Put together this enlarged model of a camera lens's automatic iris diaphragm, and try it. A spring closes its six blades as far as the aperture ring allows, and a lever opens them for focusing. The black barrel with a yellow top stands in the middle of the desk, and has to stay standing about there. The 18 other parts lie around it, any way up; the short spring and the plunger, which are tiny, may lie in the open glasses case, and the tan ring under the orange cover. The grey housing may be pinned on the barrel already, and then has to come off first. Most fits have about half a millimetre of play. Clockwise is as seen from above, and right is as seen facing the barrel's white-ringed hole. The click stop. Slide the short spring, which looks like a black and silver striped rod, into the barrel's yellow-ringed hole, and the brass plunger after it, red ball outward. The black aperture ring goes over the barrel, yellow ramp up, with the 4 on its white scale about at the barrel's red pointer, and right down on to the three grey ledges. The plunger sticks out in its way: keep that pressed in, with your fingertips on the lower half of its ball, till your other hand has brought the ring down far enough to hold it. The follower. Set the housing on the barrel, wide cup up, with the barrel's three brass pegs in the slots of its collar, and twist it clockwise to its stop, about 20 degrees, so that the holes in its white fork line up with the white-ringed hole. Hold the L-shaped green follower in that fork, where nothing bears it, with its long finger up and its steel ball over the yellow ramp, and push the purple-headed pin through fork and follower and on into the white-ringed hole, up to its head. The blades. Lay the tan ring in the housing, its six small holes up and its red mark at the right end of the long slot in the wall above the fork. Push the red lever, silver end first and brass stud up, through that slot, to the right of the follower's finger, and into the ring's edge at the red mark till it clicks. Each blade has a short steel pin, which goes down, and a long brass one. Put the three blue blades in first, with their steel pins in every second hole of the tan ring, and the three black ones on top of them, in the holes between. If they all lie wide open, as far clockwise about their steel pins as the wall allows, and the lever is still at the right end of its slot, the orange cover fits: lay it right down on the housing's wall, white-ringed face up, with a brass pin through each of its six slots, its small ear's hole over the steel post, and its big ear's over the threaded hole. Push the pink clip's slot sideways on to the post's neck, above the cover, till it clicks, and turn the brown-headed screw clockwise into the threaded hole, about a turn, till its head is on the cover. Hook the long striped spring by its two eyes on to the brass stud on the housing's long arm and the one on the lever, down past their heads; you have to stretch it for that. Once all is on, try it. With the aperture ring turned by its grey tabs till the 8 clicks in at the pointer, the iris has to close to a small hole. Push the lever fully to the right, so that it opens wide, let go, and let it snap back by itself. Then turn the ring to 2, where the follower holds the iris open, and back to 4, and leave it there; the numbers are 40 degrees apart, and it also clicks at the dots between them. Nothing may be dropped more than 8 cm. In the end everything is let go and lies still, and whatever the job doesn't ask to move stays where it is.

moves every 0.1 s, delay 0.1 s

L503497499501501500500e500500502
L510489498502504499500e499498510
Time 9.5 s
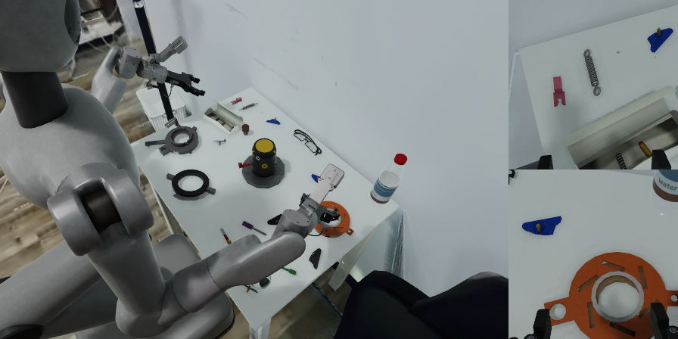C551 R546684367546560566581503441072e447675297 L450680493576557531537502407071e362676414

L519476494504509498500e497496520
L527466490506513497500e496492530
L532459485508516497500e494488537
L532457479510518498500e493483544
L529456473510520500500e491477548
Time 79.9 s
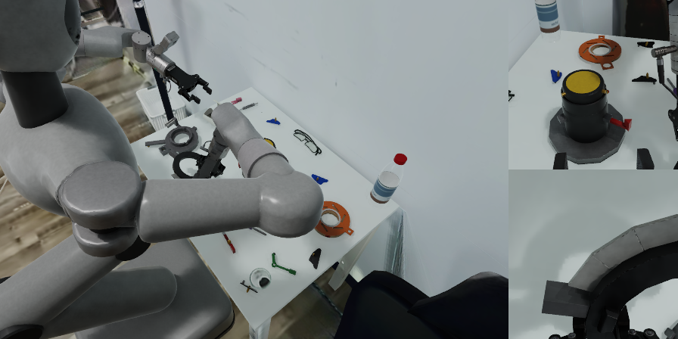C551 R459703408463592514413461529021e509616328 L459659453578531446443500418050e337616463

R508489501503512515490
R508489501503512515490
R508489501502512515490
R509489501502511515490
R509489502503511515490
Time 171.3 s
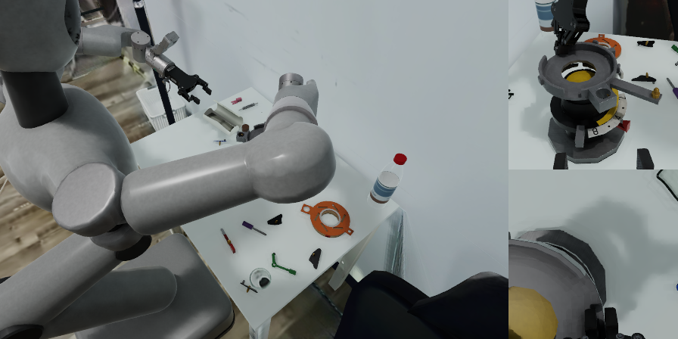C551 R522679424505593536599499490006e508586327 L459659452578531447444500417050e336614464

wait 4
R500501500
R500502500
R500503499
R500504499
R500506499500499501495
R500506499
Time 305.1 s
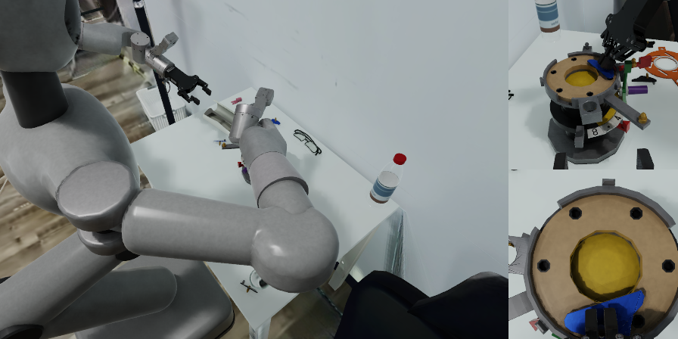C551 R502679416515584552596500473005e511605305 L459659452579531447444500417050e338607465

R498503498
R499503498
R500503498
R500503498500503501496
R500503498500504501496
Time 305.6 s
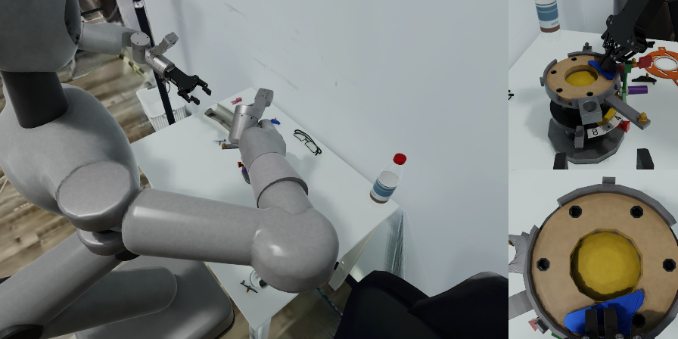C551 R502680415516584552596500472005e511606305 L459659452579531447444500417050e338607465

R499502499500504500496
R499502499500505500496
R499502499500503500496
hold
hold
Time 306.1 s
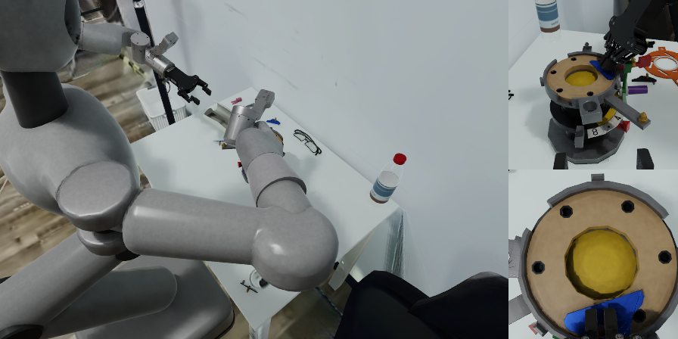C551 R502680415519584551594500466005e511606306 L459659452579531447444500417050e338607465

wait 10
R499501499500500500514
R499501499500500500509
R499502499499500501505
hold
hold
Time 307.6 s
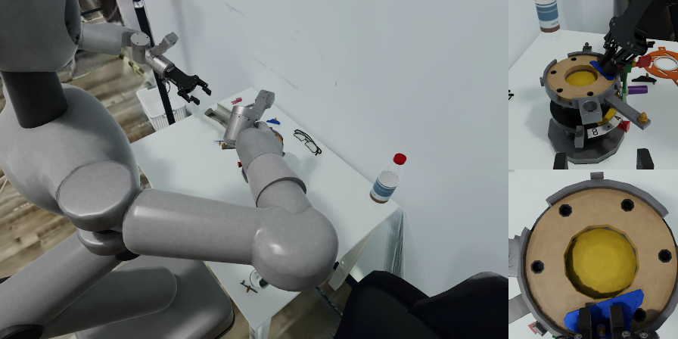C551 R502681415519584551594500465013e511606306 L459659452579531447444500417050e339607466

hold
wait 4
R499489500 L511509506499494503473
R499478500 L521518513498489507473
R502479502 L516515507498492506482
R501480502507502501537 L516516508498492505500
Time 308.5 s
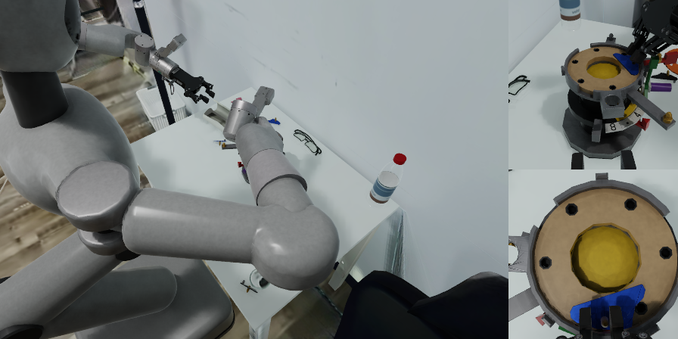C551 R501677414517585550594501466013e511605305 L464663455582534454452496412025e341608467

R498479501511503505537 L521521512498488507500
R499485499508502504526 L515517507498492506500
R502489499510502504508 L515516506498492505500
R502487502515502506500 L521521513498488507500
R504491498510502504500 L515517507498492506500
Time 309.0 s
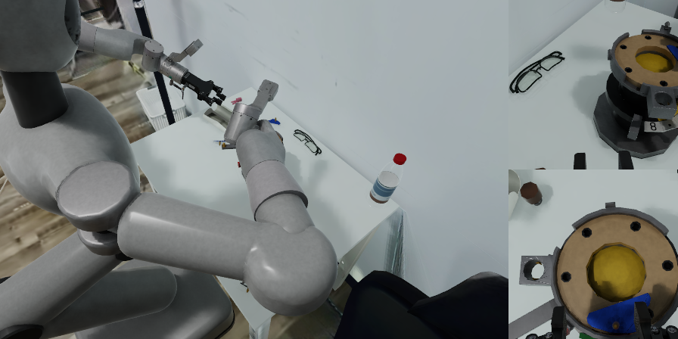C551 R500668416513576564593514465049e510605296 L474671461586542469471489405023e347609469

R507490496510501503500 L516516507498492505500
R508483498515500504500 L522521513498488507500
R509489495510502503500 L516515507499492505500
R511487493510501501500 L517513508499492505500
R512480493515498501500 L523518514498488507500
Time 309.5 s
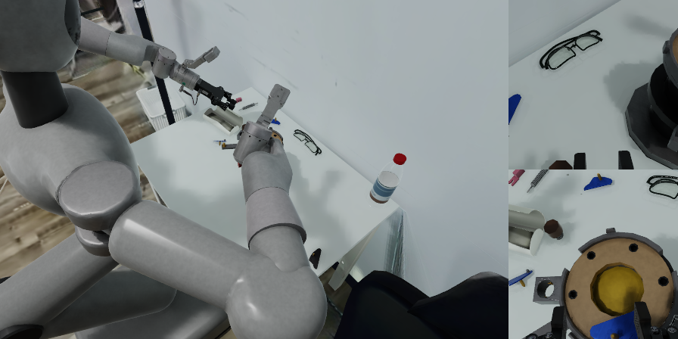C551 R503662415509562578591527468049e505607284 L482680467585550483489484402023e356611471

R514487492511500501500 L519512507499492504500
R516487488510499499500 L518513507499492504500
R517480485514497497500 L522518514498488507500
R517488485510499498500 L518512507498492505500
R516491481508497497500 L519511508499491504500e520512499
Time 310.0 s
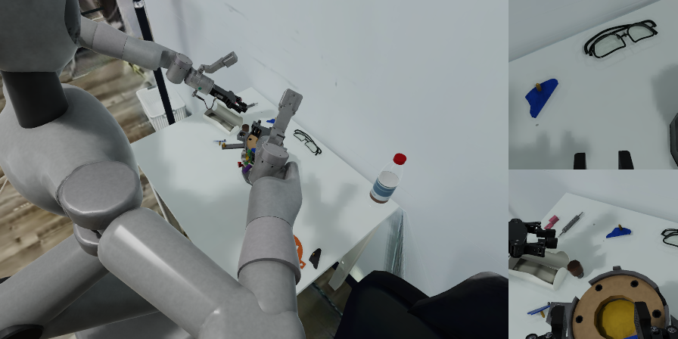C551 R508653411505542591593532481049e498607272 L492689473581559497510481402023e368615473

R517485477511494495500 L523518514498487506500e528515498
R518490480508497496500 L519513506498492504500
R515494478506495494500 L518513508499492505500
R513492473508491492500 L522517514498488507500
R515496477505495494500 L520512507498492504500
